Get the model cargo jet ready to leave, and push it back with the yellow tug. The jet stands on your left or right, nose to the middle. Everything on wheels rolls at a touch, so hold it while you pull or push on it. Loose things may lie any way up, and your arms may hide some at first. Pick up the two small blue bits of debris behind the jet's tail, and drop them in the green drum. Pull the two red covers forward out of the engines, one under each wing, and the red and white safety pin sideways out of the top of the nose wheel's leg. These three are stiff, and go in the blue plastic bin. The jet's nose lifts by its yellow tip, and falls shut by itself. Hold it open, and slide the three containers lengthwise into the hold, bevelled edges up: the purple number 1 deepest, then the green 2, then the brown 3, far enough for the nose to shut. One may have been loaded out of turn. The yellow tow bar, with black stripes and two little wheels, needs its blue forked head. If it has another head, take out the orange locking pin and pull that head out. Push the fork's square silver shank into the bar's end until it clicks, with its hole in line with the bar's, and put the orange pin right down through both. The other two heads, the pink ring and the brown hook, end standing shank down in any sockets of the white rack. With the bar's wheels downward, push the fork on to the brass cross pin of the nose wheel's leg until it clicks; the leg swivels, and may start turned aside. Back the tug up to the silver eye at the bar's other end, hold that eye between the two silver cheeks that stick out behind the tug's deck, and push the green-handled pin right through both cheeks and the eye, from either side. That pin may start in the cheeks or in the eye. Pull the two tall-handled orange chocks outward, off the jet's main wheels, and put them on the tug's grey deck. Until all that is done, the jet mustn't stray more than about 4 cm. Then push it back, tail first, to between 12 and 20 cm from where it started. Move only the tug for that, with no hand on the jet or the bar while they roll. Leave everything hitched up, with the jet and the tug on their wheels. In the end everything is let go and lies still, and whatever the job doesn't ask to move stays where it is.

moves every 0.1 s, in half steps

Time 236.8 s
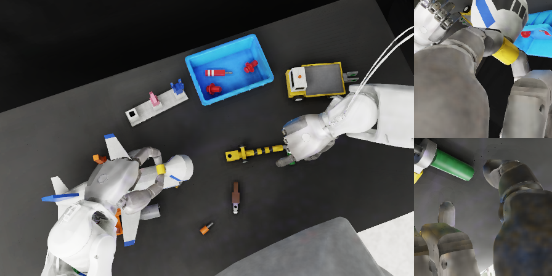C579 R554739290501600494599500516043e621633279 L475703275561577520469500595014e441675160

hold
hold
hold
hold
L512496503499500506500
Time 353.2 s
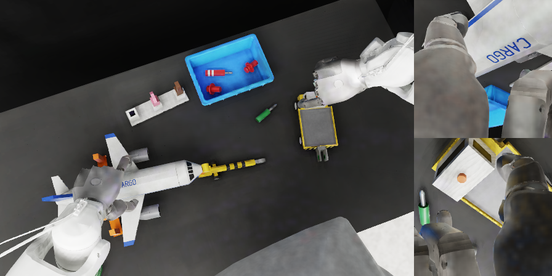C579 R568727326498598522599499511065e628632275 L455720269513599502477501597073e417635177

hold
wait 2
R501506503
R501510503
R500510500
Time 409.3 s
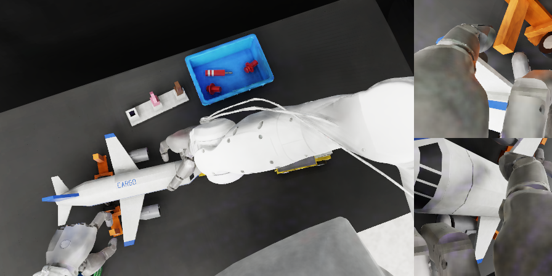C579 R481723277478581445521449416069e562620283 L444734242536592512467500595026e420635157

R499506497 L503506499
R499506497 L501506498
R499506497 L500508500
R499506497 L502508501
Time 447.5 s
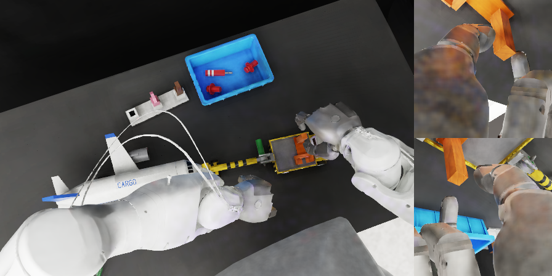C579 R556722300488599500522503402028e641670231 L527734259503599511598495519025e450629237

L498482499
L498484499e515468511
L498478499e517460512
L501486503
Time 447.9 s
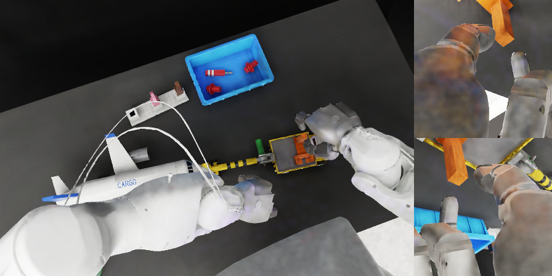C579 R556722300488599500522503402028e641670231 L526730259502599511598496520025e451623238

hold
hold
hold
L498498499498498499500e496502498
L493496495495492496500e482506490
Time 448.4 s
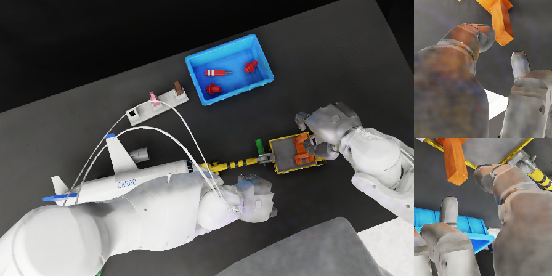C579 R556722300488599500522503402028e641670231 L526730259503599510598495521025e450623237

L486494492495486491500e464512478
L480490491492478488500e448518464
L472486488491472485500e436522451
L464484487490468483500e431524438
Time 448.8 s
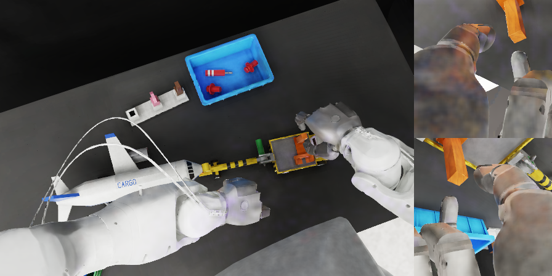C579 R556722300488599500522503402028e641670231 L521727256512599505591487538025e439627228

L458480486490464483500e428524423
L452478486490462483500e430524411
L445478485490460483500e436522401
L442478484492460483500e443516395
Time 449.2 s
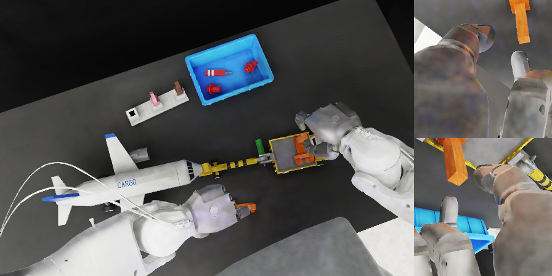C579 R556722300488599500522503402028e641670231 L511722253524597504574479563025e425632209

L435478483493460486500e453512391
L434478482494460489500e463506388
L436480481493462491500e474502393
L438484482494466493500e484498401
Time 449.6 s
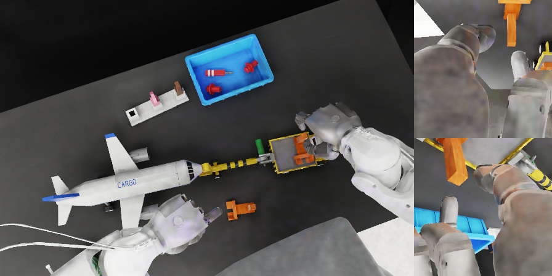C579 R556722300488599500522503402028e641670231 L498717249531595507551477583025e418633186

L445486481498472495500e491494414
L455488483497476497500e498492429
L466490488498482499500e500494450
L480496491498490499500e501496472
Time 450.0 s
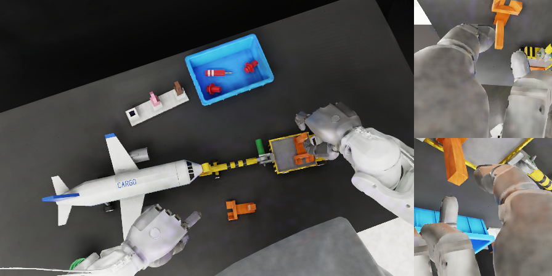C579 R556722300488599500522503402028e641670231 L489715246532594511537477590025e417631173

L493498497e500498489
hold
hold
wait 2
R494500499499498502500e499500502
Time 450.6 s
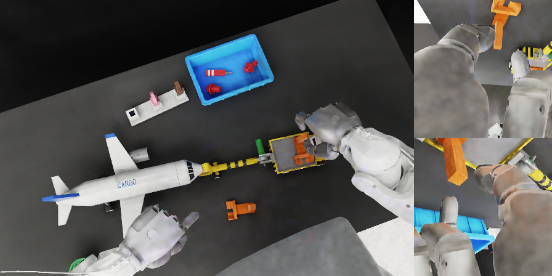C579 R556722300488599500522502402028e641670232 L489715246532594511536477590025e417631172

R476498494500492504500e496502509
R455494489501484507500e490504518
R437492484502478510500e486506527
R423490478502470512500e483504534
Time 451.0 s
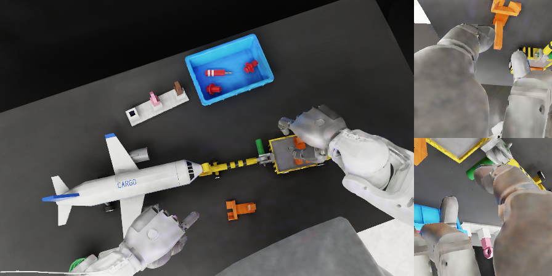C579 R545721296482598498536504407028e639670236 L489715246532594511536477590025e417631172

R415488470503464512500e480504541
R410486461505460513500e478500545
R412486451503454512500e476496551
R419488445504450511500e474492554
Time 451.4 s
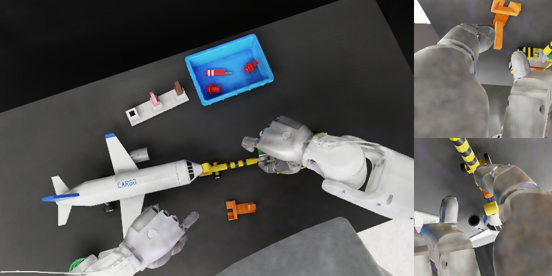C579 R526719285475596492564511424028e634670247 L489715246532594511536477590025e417631172

R428492439508448508500e474486556
R443496436507446505500e474480556
R462502438506446501500e474476556
R480508441509446499500e477470553
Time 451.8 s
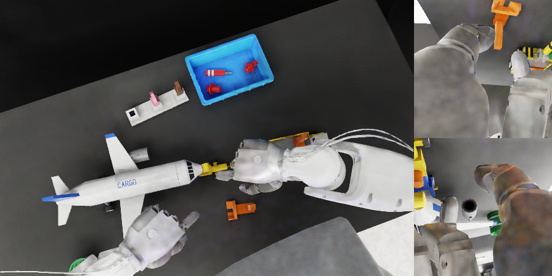C579 R515720270477596486589515457028e628666259 L489715246532594511536477590026e417631172

R495514446509448495500e479466550
R512518457508452491500e479464548
R523522466507454490500e482462542
R533522475507458488500e485464535
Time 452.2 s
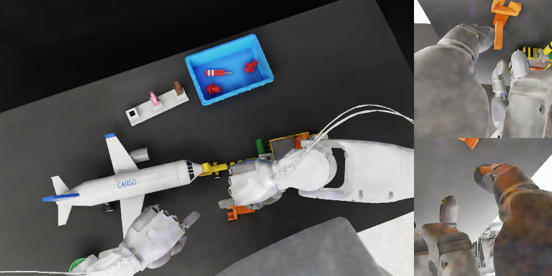C579 R519725260490598484599509493028e624658268 L489715246532594511536477590026e417631172

R537520485507464488500e490466528
R538518492505472489500e492468525
R536516498504478491500e494472519
R528510501505482493500e496480514
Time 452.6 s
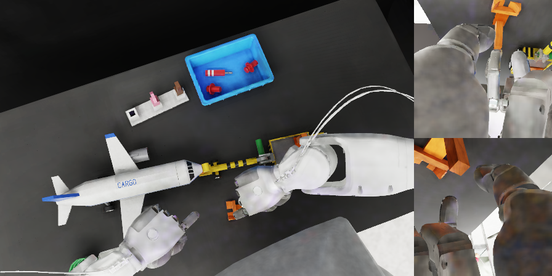C579 R527729258501599486599501514028e622652273 L489715246532594511536477590026e417631172

R516504503502490494500e497488507
R506502502e499496502
hold
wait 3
R500506500502500501496
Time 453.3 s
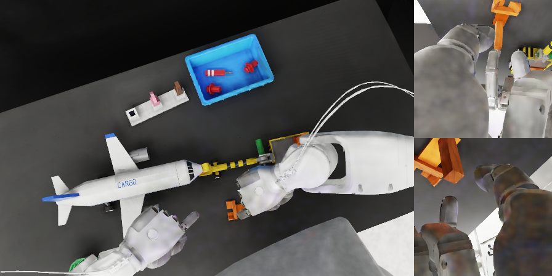C579 R529730258503599487599499517028e622651274 L489715246532594511536477590026e417631172

R500510500
R497510501
R497510501e484480517
R498508499e482472523
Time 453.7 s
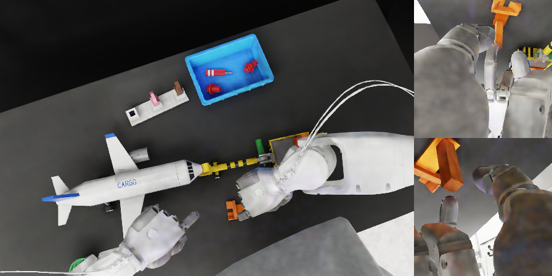C579 R529732258503599487599499517027e620650275 L489715246532594511536477590026e417631172

R495504507
R497506503
R497504501
R500504500e485478515
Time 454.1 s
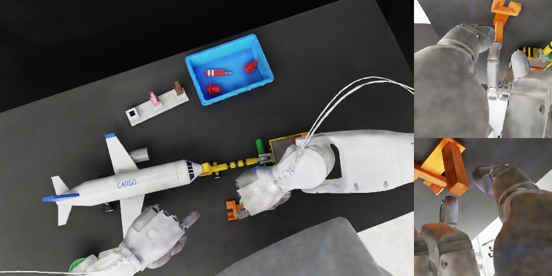C579 R529734258503599487599499517027e618648277 L489715246532594511536477590026e417631172

R500506500e481472520
R495504507
R497506503
R497506501
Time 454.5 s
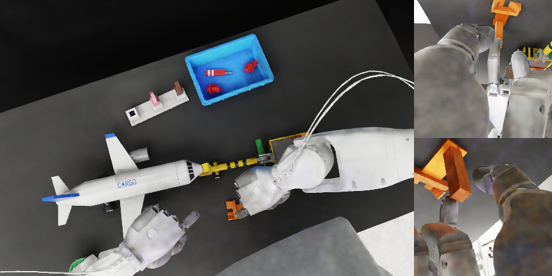C579 R528735259503599488599499517027e615645279 L489715246532594511536477590026e417631172

R498506499e481478514
R498508499e478474517
R496504505
hold
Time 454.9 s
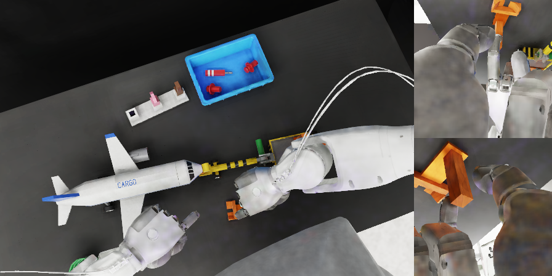C579 R528736259503599488598499517027e613643281 L489715246532594511536477590026e417631172

R499500502499502502475
R499500502499502502475e493490506
R500500500500500500493e491490505
R499500502500500500493
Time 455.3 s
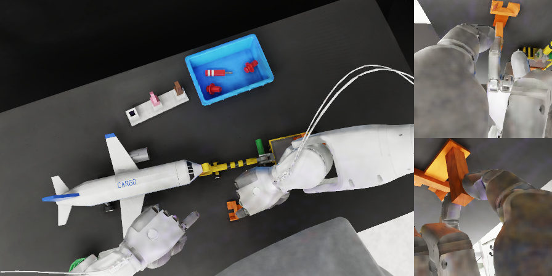C579 R528736259502599487599500517010e612641282 L489715246532594511536477590026e417631172

R500502500500500500493
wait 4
R502488501500502500493
R504476502500504500493
R505472504502506501493
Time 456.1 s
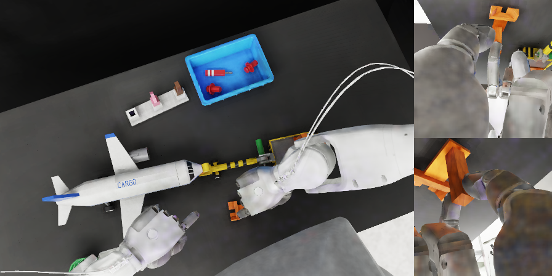C579 R529733258502599487599500515010e614640281 L489715246532594511536477590026e417631172

R505474504502506501493
R502480505e500474504
R510484507500512500493e511474500
R518482510500520500493
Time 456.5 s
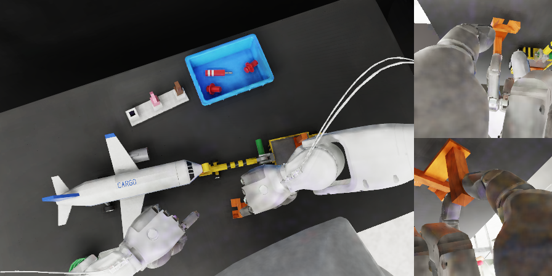C579 R531729259501599487600500508010e617636281 L489715246532594511536477590026e417631172

R516490509500516500493
R515490511500518500493
R521488511500522500493
R516492509500516500493
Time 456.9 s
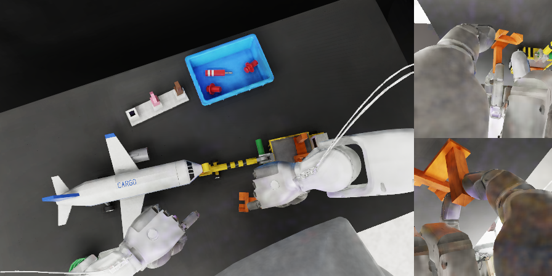C579 R534727261499599487600500494010e624634277 L489715246532594511536477590026e417631172

R515492511500516500493
R520488515500522500493
R519490512500522500493
R518492514502520501493
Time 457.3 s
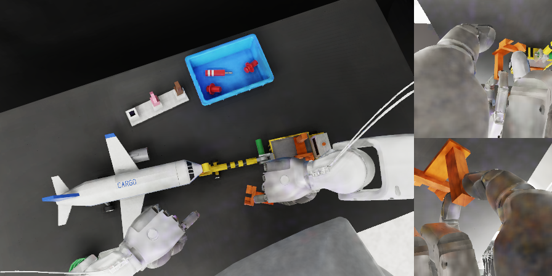C579 R538725264497599487598500480010e630633273 L489715246532594511536477590026e417631172

R519490517500522500493e525488482
R514492513500518500493e518488488
R513492514502518501493
R519492517500522500493
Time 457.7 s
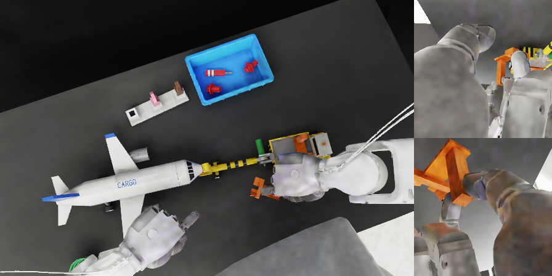C579 R542723267495599488594500465010e635632270 L489715246532594511536477590026e417631172

R512494512500516500493
R512494514500516500493
R516492518500522500493
R513494516500518500493
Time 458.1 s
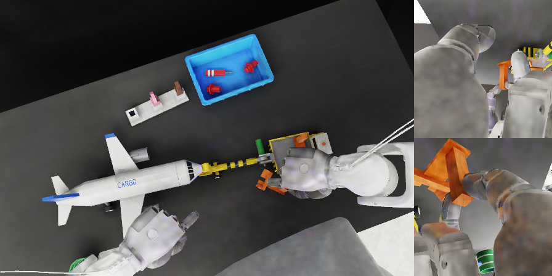C579 R545722270494599489588500453010e639631266 L489715246532594511536477590026e417631172

R513496516500520500493
R515494520500526500493
R512496514500518500493
R509496515500518500493
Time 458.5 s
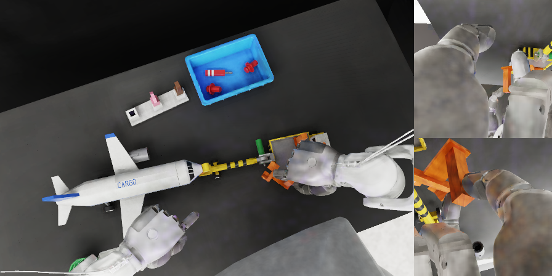C579 R547721273492599490580500440010e642631263 L489715246532594511536477590026e417631172

R511496520500524500493
R511498520500526500493
R509498519500526500493
R506498511500516500493
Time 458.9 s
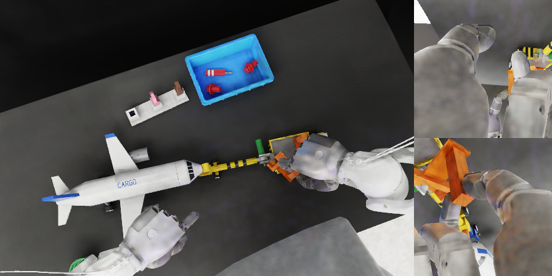C579 R549720277491599491568500426010e643631261 L489715246532594511536477590026e417631172

R504498511500514500493
R504498515500520500493
R503500514502520501493
R501502513502518501493
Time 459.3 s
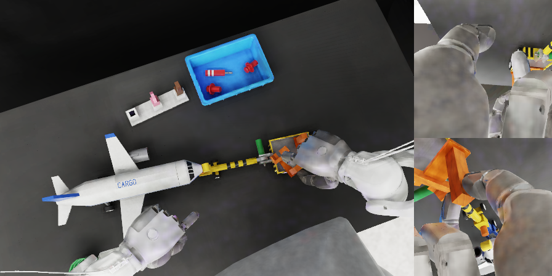C579 R550720280490599493557500418010e643631261 L489715246532594511536477590026e417631172

R502502512499518502493
R500500511499518502493
R498502510500518500493
R499502508500516500493
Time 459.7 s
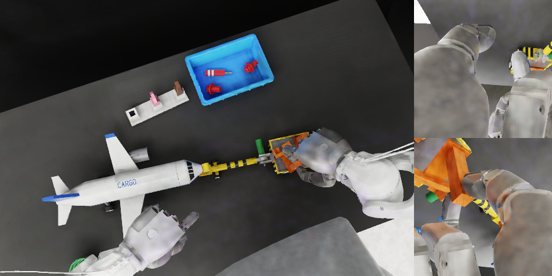C579 R550721283488599495545500411010e642632262 L489715246532594511536477590026e417631172

R497502507500514500493
R498502506500510500493
R498502506500508500493e501512498
R498502506500512500493e507526488
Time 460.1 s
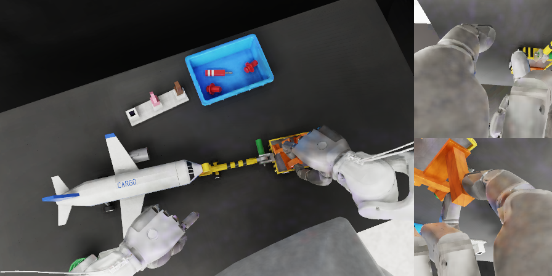C579 R549720284487599496538501408010e642635262 L489715246532594511536477590026e417631172

R499506502498512499493
R501510498498512499493
R499510497498508499493
R503512493500510496493e514582432
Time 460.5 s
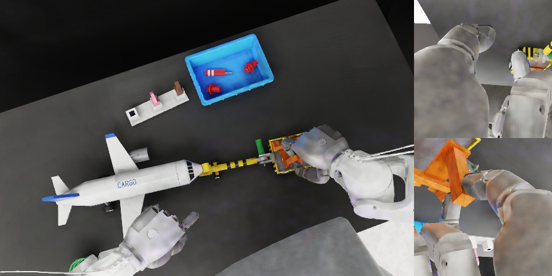C579 R548721286486599496533501406010e644645255 L489715246532594511536477590026e417631172

R502508496502512496493e508606410
R511512496497514497493e507586418
R515512500497516497493e500578419
R506514496496514498493
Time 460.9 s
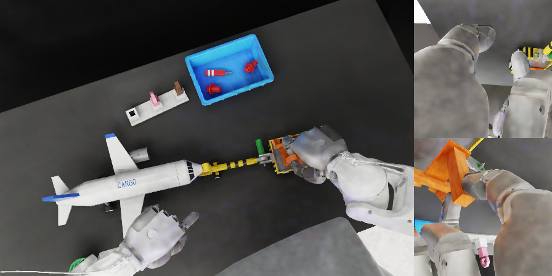C579 R548722286488599498525501403010e644660242 L489715246532594511536477590026e417631172

R497510497497512501493
R496504498500508500493
R497502497
hold
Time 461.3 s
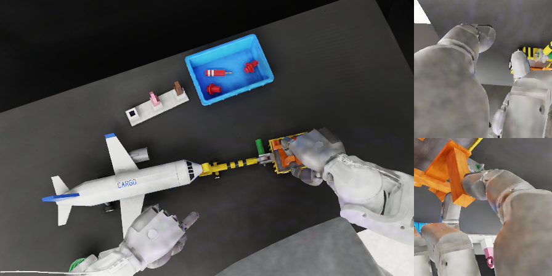C579 R547723286487599498521500402010e642667235 L489715246532594511536477590026e417631172

hold
hold
R506508501
R511514500504500502493
R510516498
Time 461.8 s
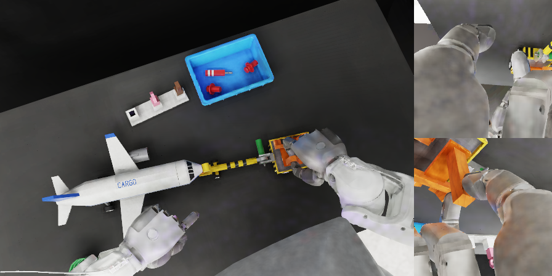C579 R549725286487599499521502402010e642667234 L489715246532594511536477590026e417631172

R505510498e496518468
R500508500e490526463
R500516496
R501514498
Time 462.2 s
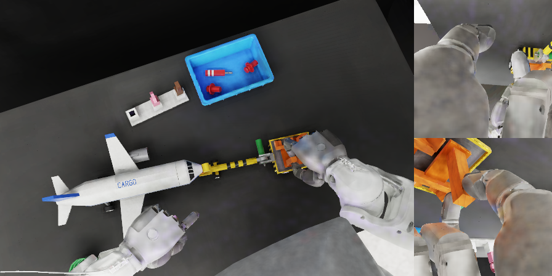C579 R550727286487599500521502402010e641670230 L489715246532594511536477590026e417631172

R499508497
R498502499501500503523e495510482
R498500499501500503523e496510483
R499502497498500499514
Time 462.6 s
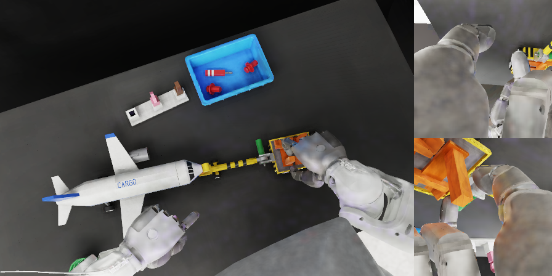C579 R549728286486599500521503402027e641671228 L489715246532594511536477590026e417631172

hold
hold
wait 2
R503488499
R503476499
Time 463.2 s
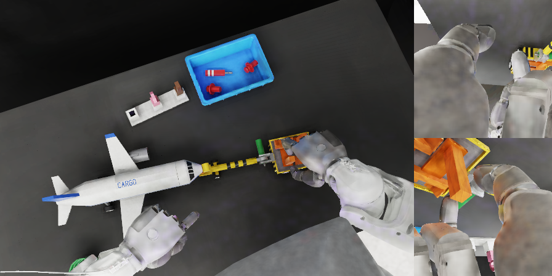C579 R549726286486599499521502402028e641671228 L489715246532594511536477590026e417631172

R503482499
R502484501e496508483
R502478501e494510478
R499488497
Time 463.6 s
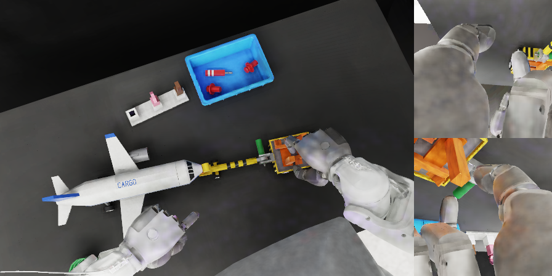C579 R550722286487599500521503402028e641672226 L489715246532594511536477590026e417631172

hold
hold
hold
R508494501499498506514
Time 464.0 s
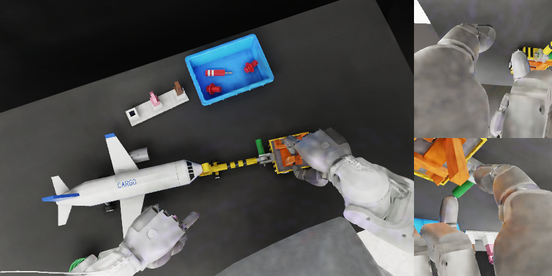C579 R550721286485599499521503402031e641671225 L489715246532594511536477590026e417631172

R517486507497498512514
R517486507496498509506
R518492508496498509512e512488481
R524496510497500512512e512488477
